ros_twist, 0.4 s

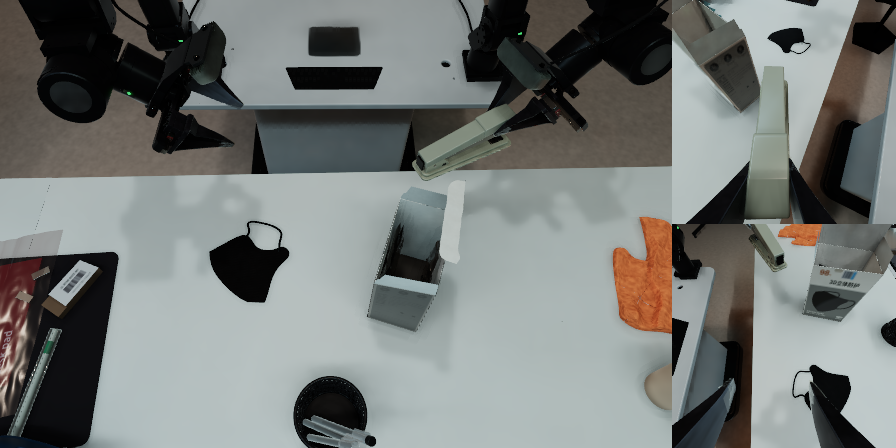R 317 -141 224, 5 78 -63, 100 -7 -2, 63. L 285 232 181, 32 -67 -67, -91 -42 -1, 28. Camera 729 -4 707, -47 0 -88, 1 100 0

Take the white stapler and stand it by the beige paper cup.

right_twist: {linear: {x: -0.001, y: 0.001, z: 0.000}, angular: {x: 0.00, y: 0.00, z: 0.00}}
right_gripper: {position: 0.064}
left_twist: {linear: {x: 0.054, y: 0.126, z: -0.008}, angular: {x: 0.00, y: 0.00, z: 0.49}}
left_gripper: {position: 0.000}
